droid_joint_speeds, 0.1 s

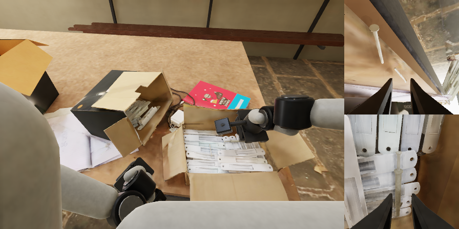R joints -57 67 -79 -132 -7 52 -41, 415 -172 93, 27 1 -96, 96 7 27, 23. L joints -56 51 -119 -126 -82 70 -84, 298 204 20, 32 47 -83, -83 55 -1, 22. Torso joints 640. Base. Camera 65 62 553, 70 0 -71, 0 -100 0

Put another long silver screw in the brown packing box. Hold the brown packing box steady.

[-0.60, -0.39, -0.79, 0.07, -0.64, 0.90, -0.83, 0.73, 0.09, 0.00, 0.01, 0.10, 0.00, 0.00, 0.01, 0.75, 0.000, 0.000, 0.000, 0.00]
